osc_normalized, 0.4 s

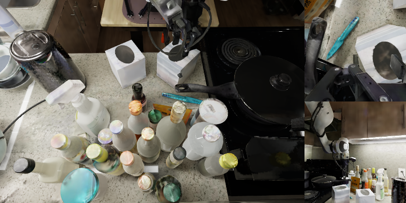R 551 33 199, 10 -2 -99, -90 -42 -8, 55. Camera 936 -54 592, -45 0 -90, 0 100 0

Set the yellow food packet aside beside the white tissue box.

[0.584, 0.149, 0.005, -0.152, -0.053, -0.507, -0.26]
